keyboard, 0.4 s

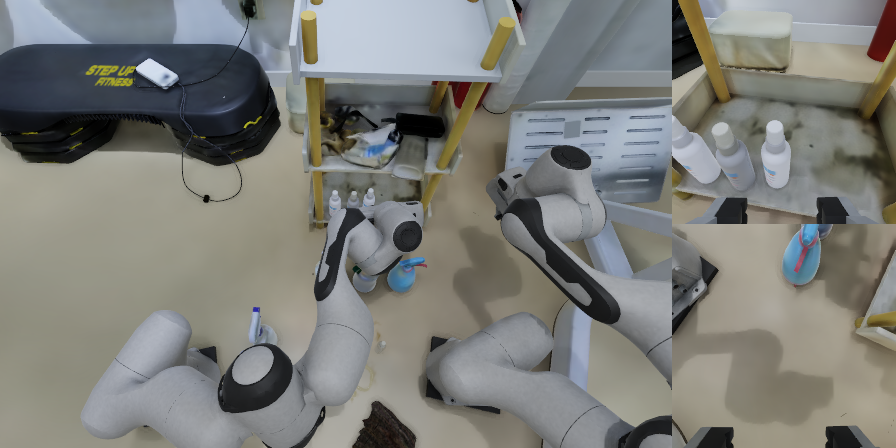R 440 814 414, 1 100 0, -38 0 93, 46. L 137 917 523, -9 73 68, 99 -1 14, 35. Camera 1148, 1 89 46, 100 -1 0

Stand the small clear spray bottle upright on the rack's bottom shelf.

R> x1 L> d12 r39 s98 e11 z7
